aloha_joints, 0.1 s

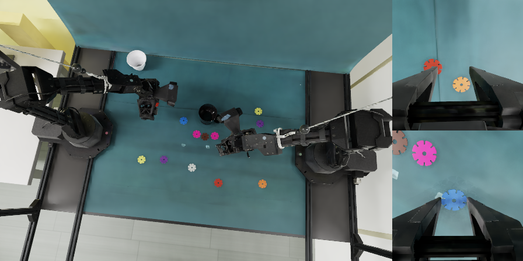R joints 4 8 31 -16 45 73, 19 -111 42, 20 13 -97, 53 -85 0, 31. L joints 28 -8 44 -8 44 33, 124 198 70, 0 -20 -98, -100 -1 0, 41. Camera -217 17 1048, 26 2 -97, 11 -99 1
[0.490, -0.135, 0.766, -0.143, 0.759, 0.578, 0.63, 0.066, 0.136, 0.548, -0.283, 0.784, 1.268, 0.49]

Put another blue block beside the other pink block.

[0.490, -0.135, 0.766, -0.143, 0.759, 0.578, 0.64, 0.043, 0.222, 0.442, -0.409, 0.894, 1.668, 0.41]
